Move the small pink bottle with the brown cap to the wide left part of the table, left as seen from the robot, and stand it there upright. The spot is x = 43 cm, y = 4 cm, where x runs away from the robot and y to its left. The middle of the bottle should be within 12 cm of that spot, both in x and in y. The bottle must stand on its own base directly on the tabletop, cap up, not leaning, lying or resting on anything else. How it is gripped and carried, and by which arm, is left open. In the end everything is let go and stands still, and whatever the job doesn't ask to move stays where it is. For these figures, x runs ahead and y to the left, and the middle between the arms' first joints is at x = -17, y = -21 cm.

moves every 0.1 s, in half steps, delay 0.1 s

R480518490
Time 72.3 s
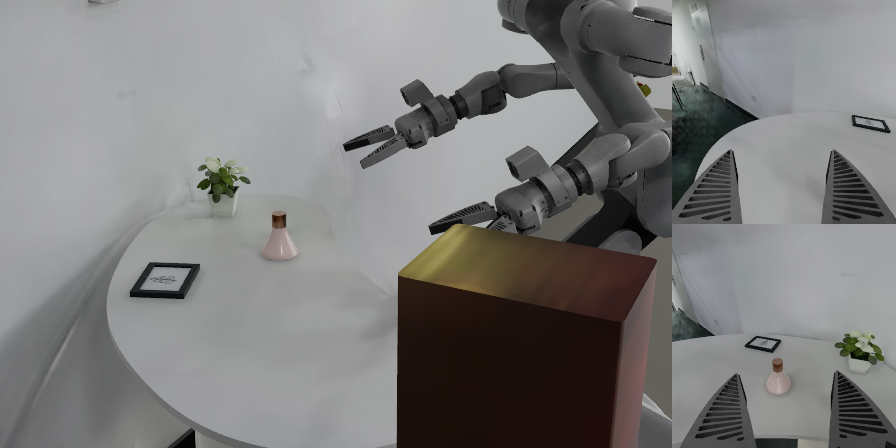C520 R513651764410536475473499596119e673602787 L549653637410535473471498596119e706600682

R458536480501498498500
R447540476501496498500
R443536475501496498500
R443538475
R443538475501496498500
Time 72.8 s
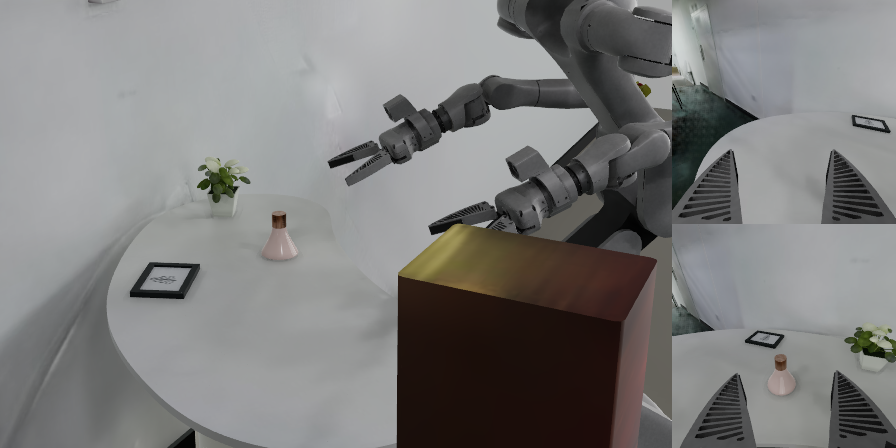C520 R504661759412538473471500596119e664618787 L549653637410535473471498596119e706600682

R443538475
R441536475500496500500
R447532476501496498500
R454526478
R462520481
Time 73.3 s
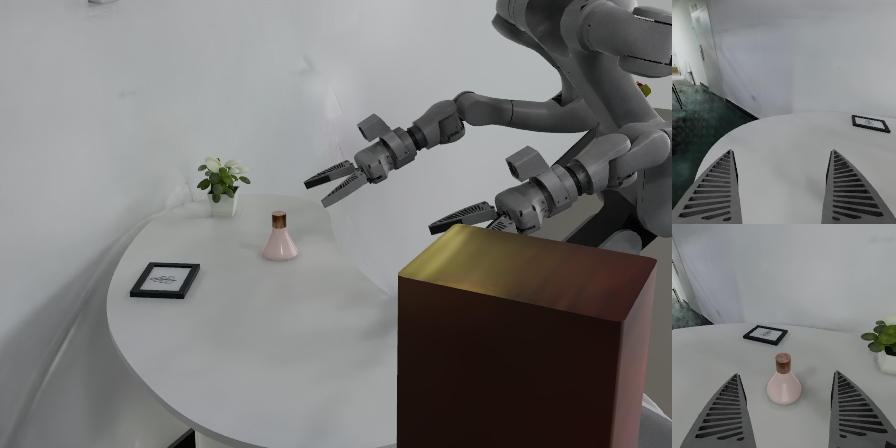C520 R491671754413540471469501595119e650633786 L549653637410535473471498596119e706600682

R478512489
R481508494502498501500
R481510494
R481510493
R483508493
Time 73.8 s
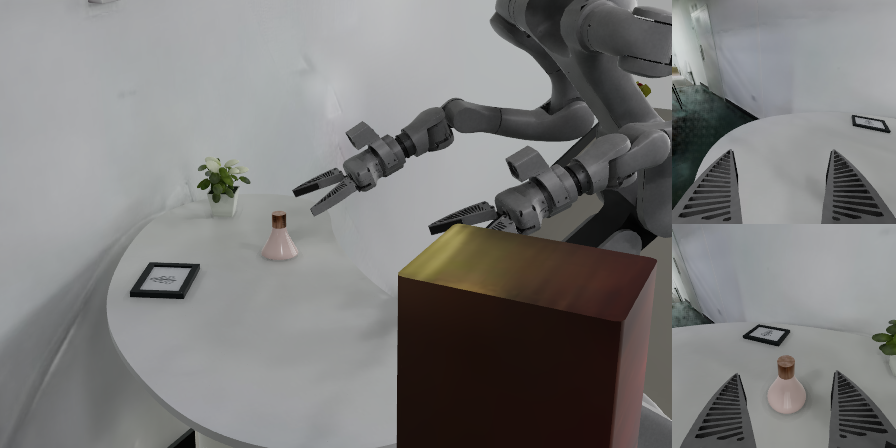C520 R485674751413541470468500595119e643637785 L549653637410535473471498596119e706600682

R487508494501498498500
R489508495
R488506497
R489506495
R489506495
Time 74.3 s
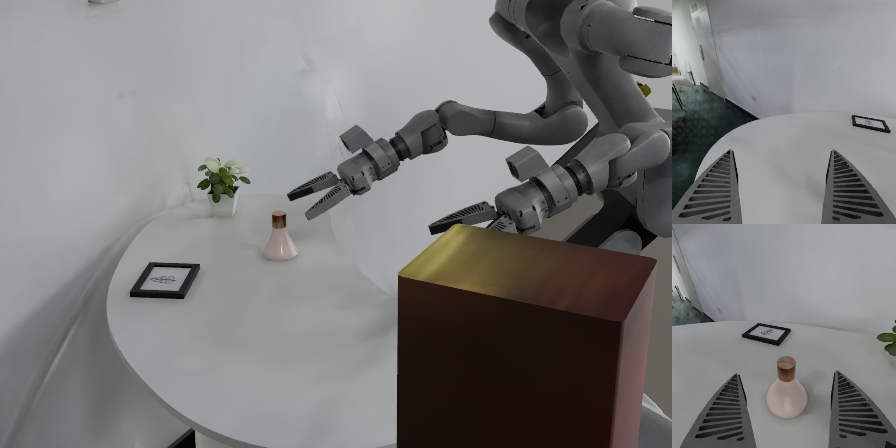C520 R482676751414541470467500594119e640639784 L549653637410535473471498596119e706600682

R493502496
R497500495
hold
hold
hold
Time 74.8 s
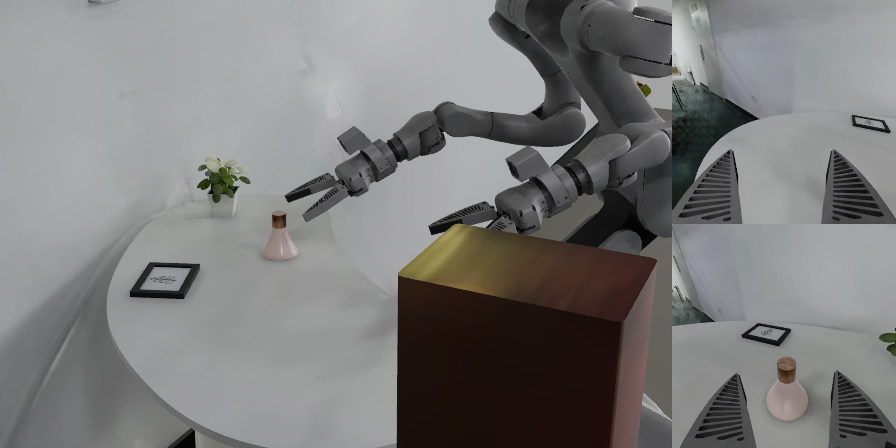C520 R481677750414541470467500594119e638641784 L549653637410535473471498596119e706600682

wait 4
R475514493500500500493
R448526485500500500493
R440524483500500500486
R452516486500500500486
R463512491499500502486
R480504496499500502486
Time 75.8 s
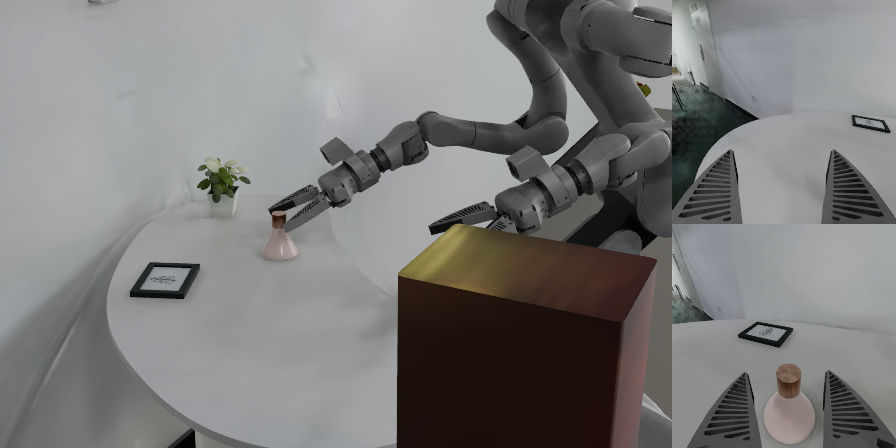C520 R471683746415542469467501594096e629645782 L549653637410535473471498596119e706600682

R492498498501500502486
R498496499502500501486
R498496501500500500486
R498496501500500500486
R499498502500500500486
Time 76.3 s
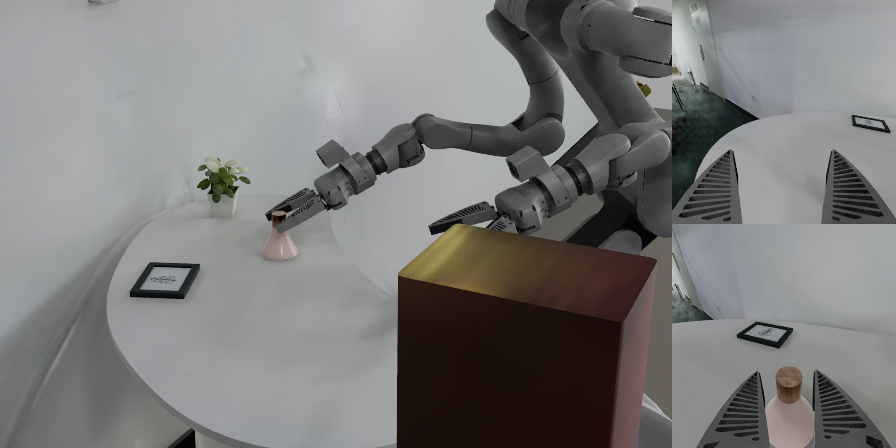C520 R470683746414542469466500594066e627646781 L549653637410535473471498596119e706600682

R499498502500500500486
R499498502500500500486
R500500500500500500486
R500500500500500500486
R500500500500500500486
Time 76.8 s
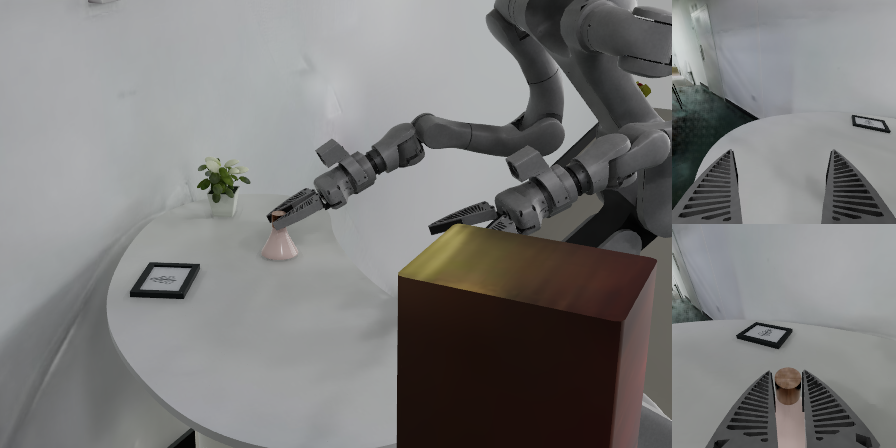C520 R469683746414542470467500594037e626646781 L549653637410535473471498596119e706600682

R500500500500500500486
R500500500500500500486
R500500500500500500486
R500500500500500500493
R500500500500500500493
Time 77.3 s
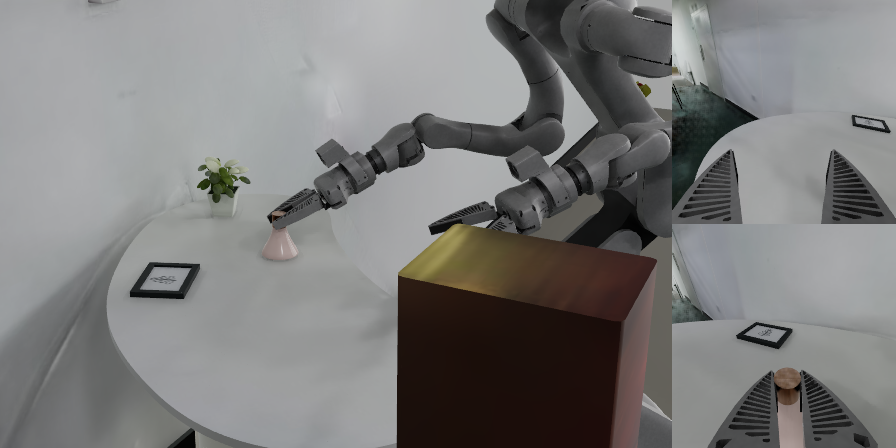C520 R469683746414542470467500594032e626646781 L549653637410535473471498596119e706600682

R501488498500500500493
R501474498
R499456487
R500446477
R501462482
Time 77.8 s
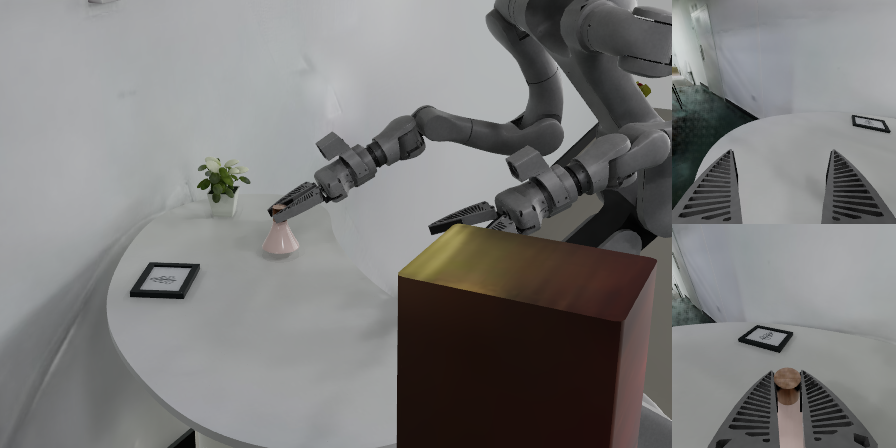C520 R470678745415542470466500594032e626646781 L549653637410535473471498596119e706600682

R499484496
hold
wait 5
R502498486500498500490
R504498470500496500490
R506498450500492500490
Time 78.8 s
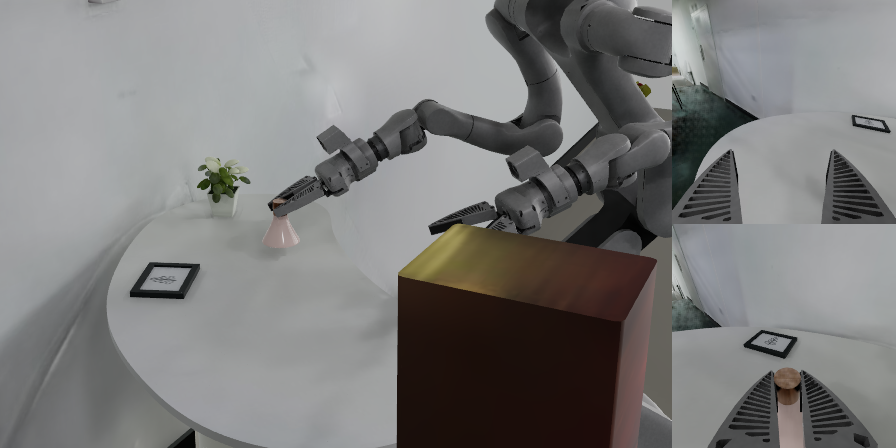C520 R471674741415542469466500594032e625646780 L549653637410535473471498596119e706600682

R508498438500488500490
R509500434500488500490
R509500434500488500490
R509500434500488500490
R509498434502488501490
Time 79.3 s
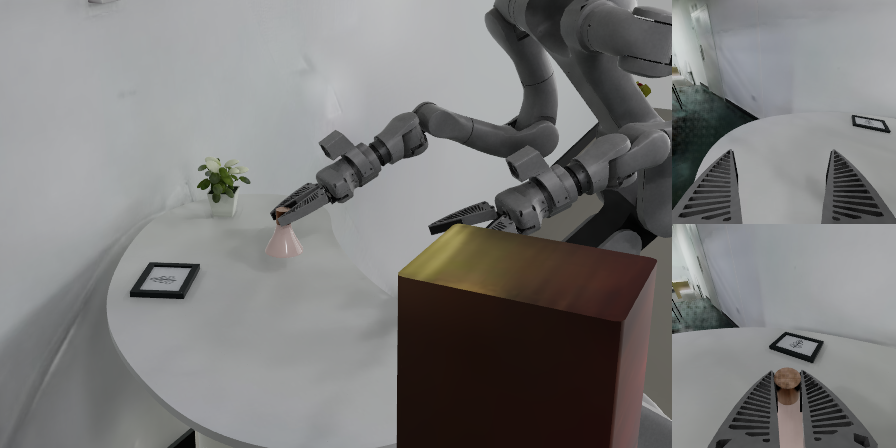C520 R473673724418542460456501590032e623647779 L549653637410535473471498596119e706600682

R509500434502488501490
R508500436500488500490
R508500436500488500490
R509500432500488500490
R509500432500486500490
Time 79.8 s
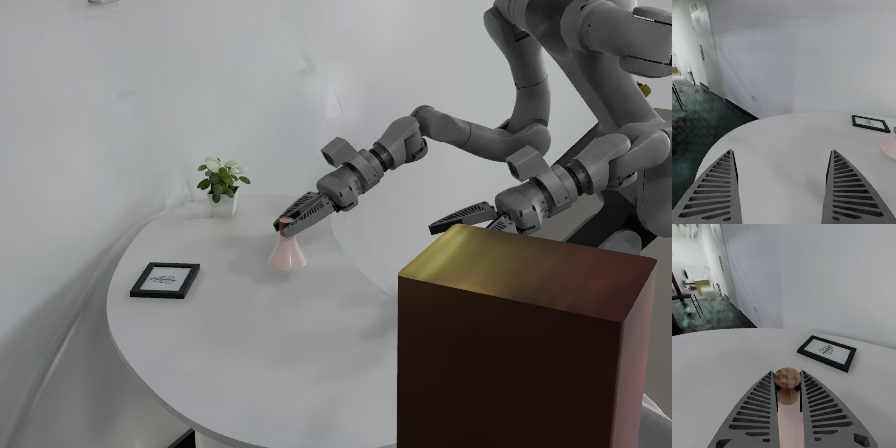C520 R476673706423541451447501585032e619648777 L549653637410535473471498596119e706600682

R509500432502486501490
R509500432502488501490
R509498432500488500490
R507498433500488500490
R507498431500488500490
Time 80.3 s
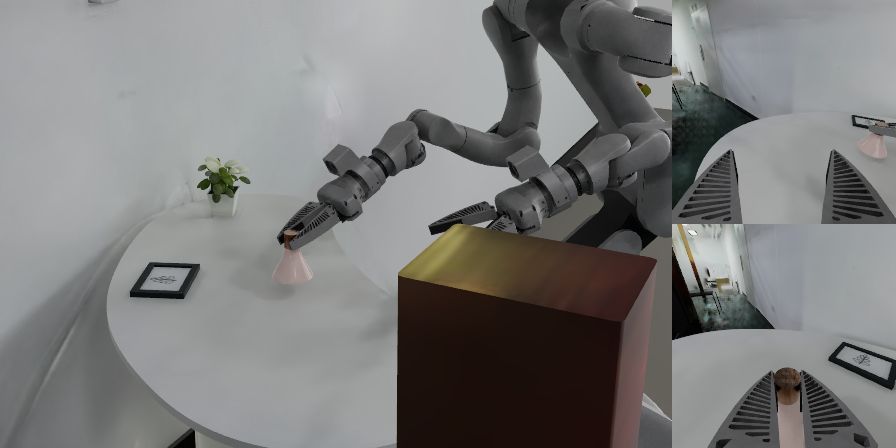C520 R479673688429542443438500578032e613649774 L549653637410535473471498596119e706600682

R507500431500488500490
R507500431500488500490
R510498430500488500490
R510498430500486500490
R508498429500486500490
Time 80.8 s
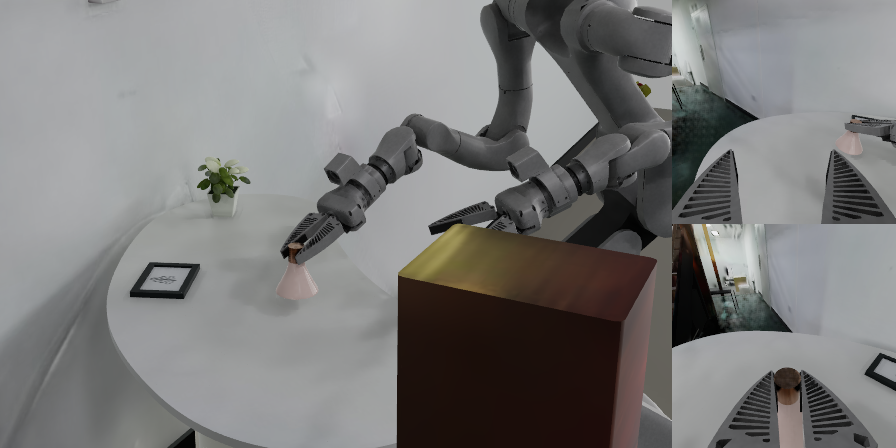C520 R482673670436542436429500571032e606649769 L549653637410535473471498596119e706600682

R508498429500488500490
R508498429500488500490
R508498429500488500490
R508496429498488501490
R508496428498488501490
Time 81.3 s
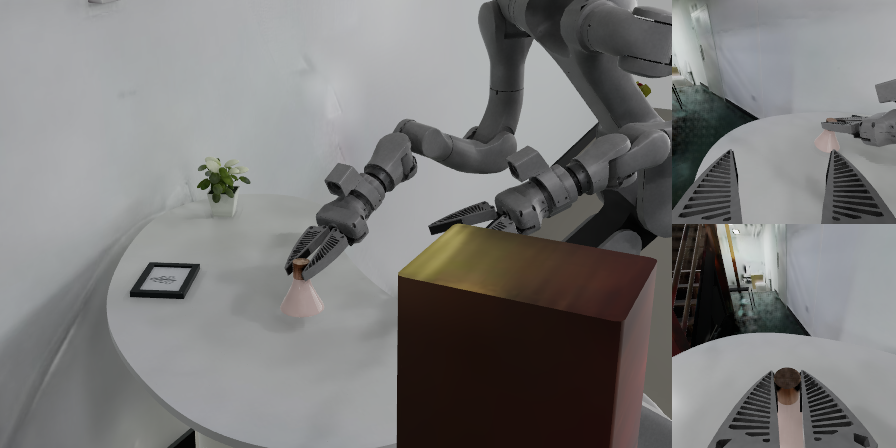C520 R485673653443542429422500563032e598648763 L549653637410535473471498596119e706600682

R508498428500486500490
R508498428500486500490
R508498428498488501490
R511500426498488499490
R510502428498486499490
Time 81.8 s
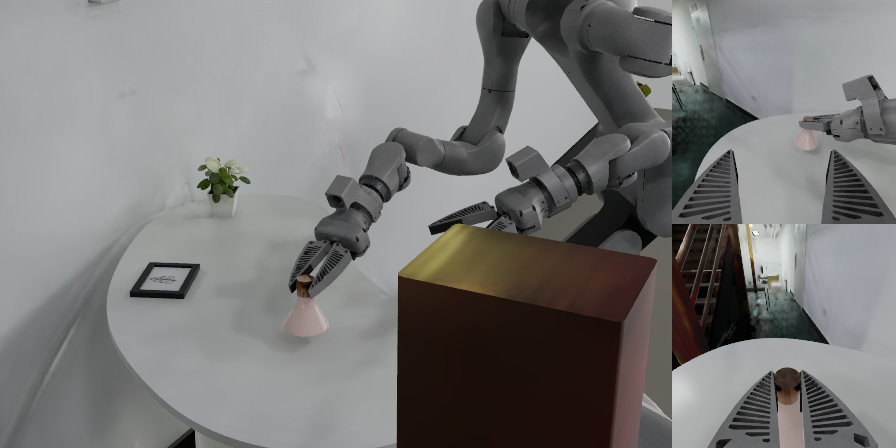C520 R488674635451542424416500554032e591646756 L549653637410535473471498596119e706600682

R509502434498488499490
R507502454498492499490
R508508465
R509514469
R508516471
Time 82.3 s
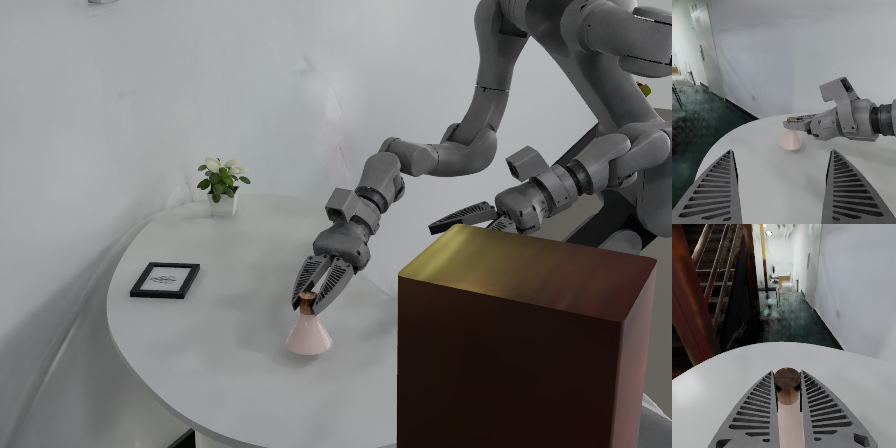C520 R489677623456542420412500548032e586643750 L549653637410535473471498596119e706600682

R505512476
R503510482e486496498
R501510490e486500504
R496512499
R498514501
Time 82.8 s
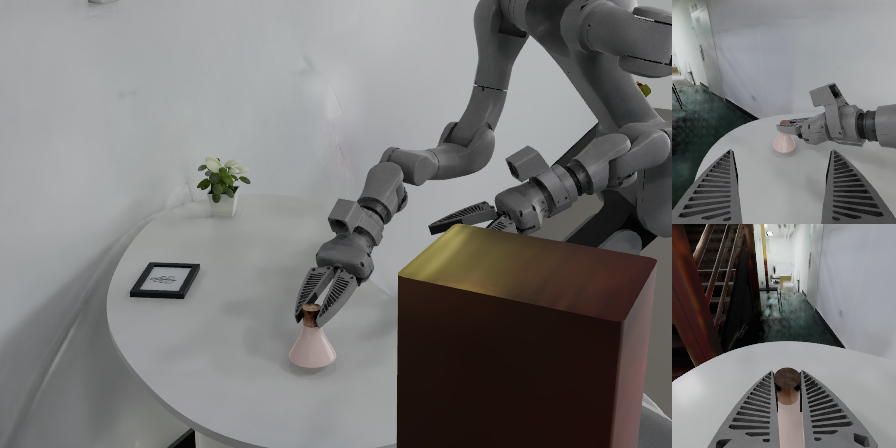C520 R490680618457541420412500548032e585642749 L549653637410535473471498596119e706600682

R502514499
R502514499
R502512499
R502506499
R502502499e491502508
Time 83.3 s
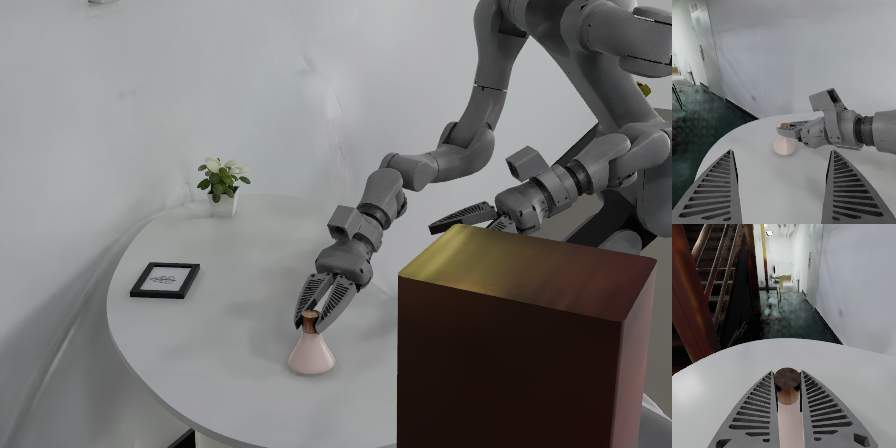C520 R490682618456541420412500548032e585642749 L549653637410535473471498596119e706600682

R500502500e490502507
R495502503
hold
hold
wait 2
R500500500500500500529
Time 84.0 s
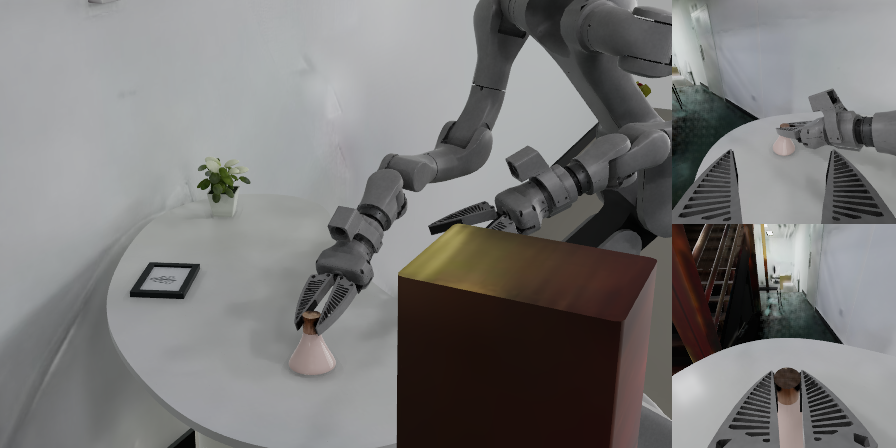C520 R490683618457541420412500548032e584642749 L549653637410535473471498596119e706600682

R499500502500500500529
R499500502500500500518
R502502501
hold
hold
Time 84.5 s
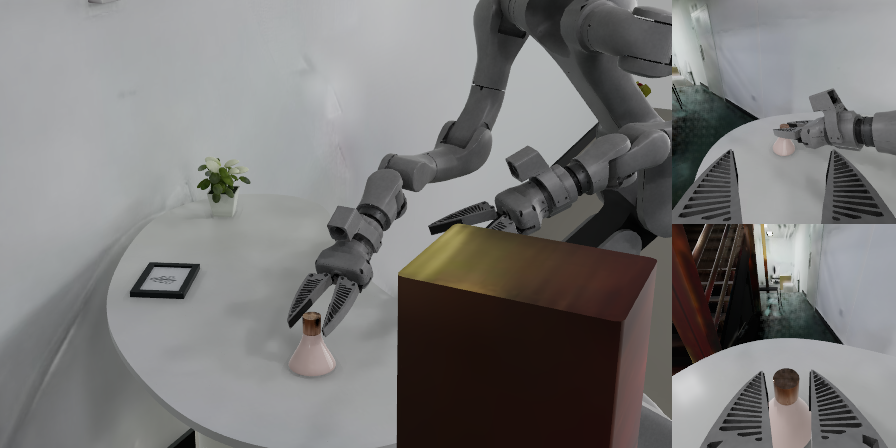C520 R490683618457541420412500548058e584643750 L549653637410535473471498596119e706600682

hold
R507494510500500500531
R512488522500500500531
R522484538502500499526
R530476548502500499513
R528464548501500498517
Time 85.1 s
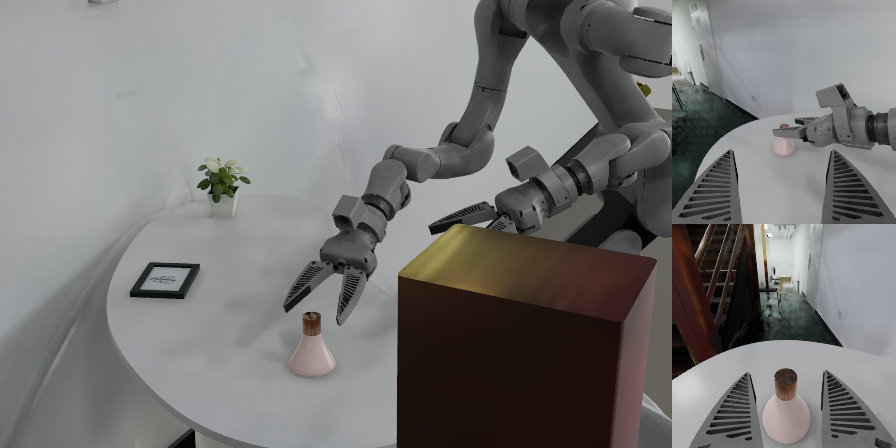C520 R493677623456541420412500548095e586644754 L549653637410535473471498596119e706600682

R524462547501500498512
R520454537501500498517
R517448528501500498512
R510470515501500498507
R505496506
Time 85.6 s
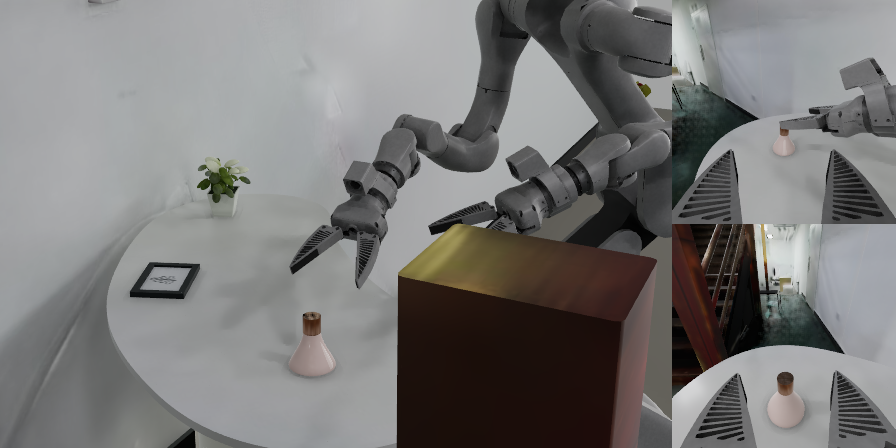C520 R497665631456541420412500548118e589647759 L549653637410535473471498596119e706600682

R503508503
R501506502
R501506502
R501506502
R501504502
hold
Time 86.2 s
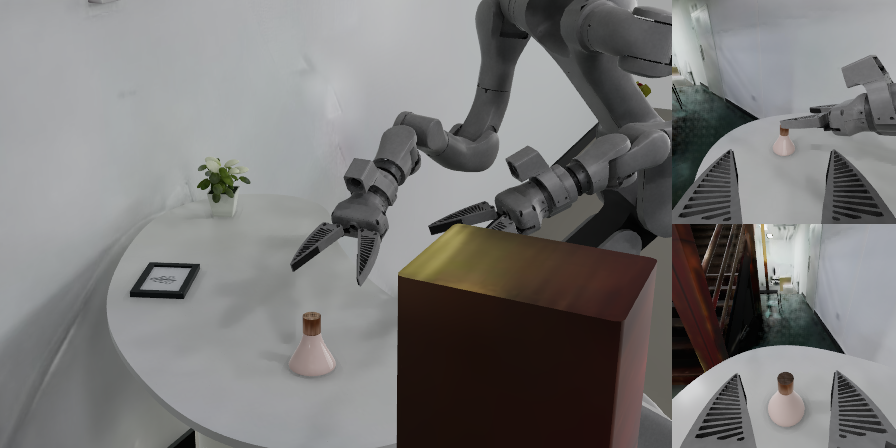C520 R498665632457541420412500548118e589647759 L549653637410535473471498596119e706600682

hold
hold
hold
hold
hold
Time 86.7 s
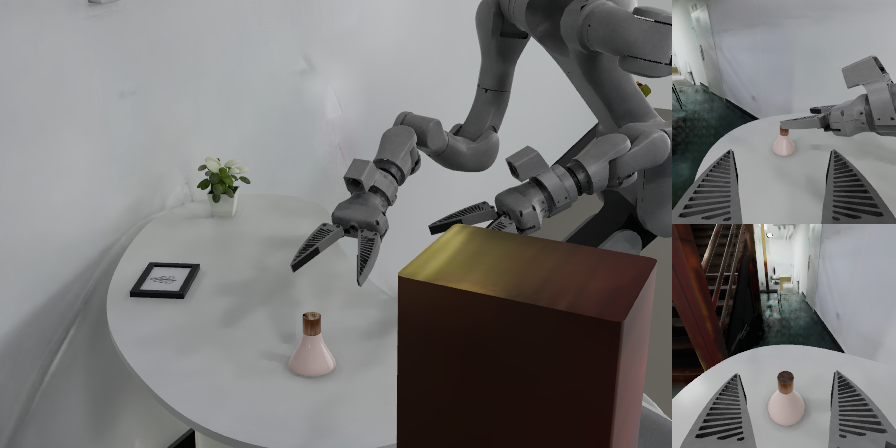C520 R498665632457541420412501548118e589647759 L549653637410535473471498596119e706600682

hold
hold
hold
hold
hold
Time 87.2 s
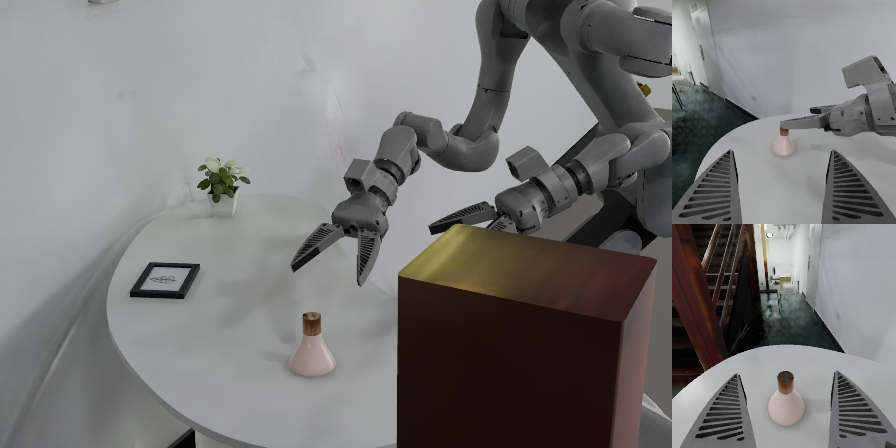C520 R498665632457541420412501548118e589647759 L549653637410535473471498596119e706600682

hold
hold
hold
hold
hold
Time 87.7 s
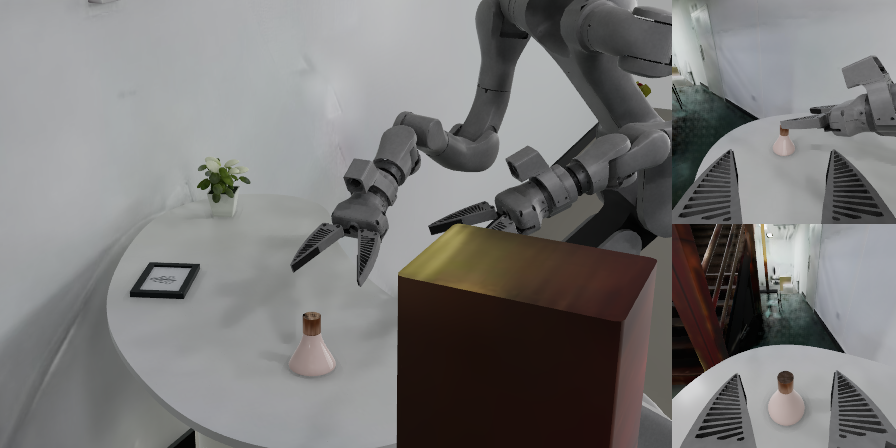C520 R498665632457541420412501548118e589647759 L549653637410535473471498596119e706600682

done
